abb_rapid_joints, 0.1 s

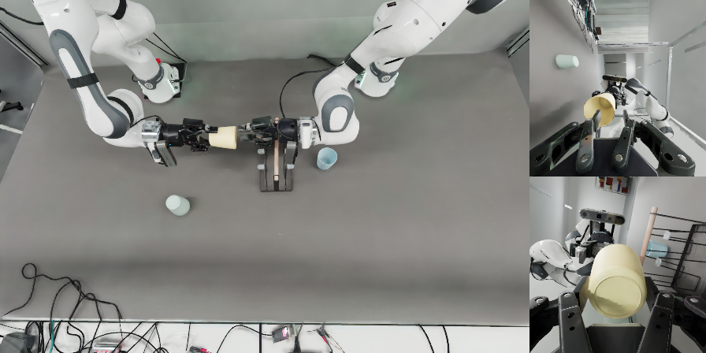R joints 28 5 -13 -143 102 103 -68, 413 -152 265, 0 99 -10, 18 -10 -98, 62. L joints 1 25 -44 -121 -116 126 67, 416 -64 294, 1 -100 0, 0 0 100, 47. Camera 802 33 940, -34 -4 -94, 0 100 -4
T_ROB_R: MoveAbsJ [28.4,4.9,-12.7,-143.3,101.9,103.2,-68.3], vmax, fine, tool0;
T_ROB_R: g_MoveTo 62.0;
T_ROB_L: MoveAbsJ [1.2,25.3,-44.0,-121.0,-116.5,126.5,66.9], vmax, fine, tool0;
T_ROB_L: g_MoveTo 46.7;

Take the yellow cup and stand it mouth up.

T_ROB_R: MoveAbsJ [28.9,5.1,-13.3,-143.2,101.9,103.0,-67.8], vmax, fine, tool0;
T_ROB_R: g_MoveTo 21.6;
T_ROB_L: MoveAbsJ [1.3,24.9,-44.2,-121.4,-116.4,126.4,66.8], vmax, fine, tool0;
T_ROB_L: g_MoveTo 47.0;
